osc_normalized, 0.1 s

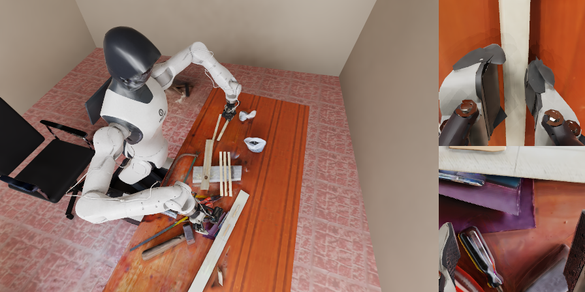R 503 -370 130, 53 -4 -85, -8 -100 0, 78. L 371 437 21, -2 -21 -98, -100 7 1, 14. Camera 654 -681 1170, -19 59 -79, 95 30 0

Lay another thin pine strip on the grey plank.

[0.000, 0.000, 0.000, 0.000, 0.000, 0.000, -0.31, 0.013, -0.024, 0.099, 0.014, -0.002, 0.020, 1.00]
